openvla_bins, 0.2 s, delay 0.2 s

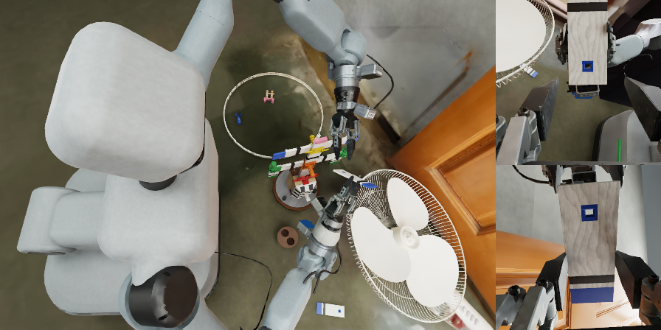R 291 39 765, 32 -87 -38, -77 0 -64, 41. L 269 -24 791, -4 100 3, -78 -1 -63, 58. Camera 1290, 0 -38 -93

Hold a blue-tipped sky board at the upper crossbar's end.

128 128 128 128 128 128 0 128 123 127 128 128 128 148
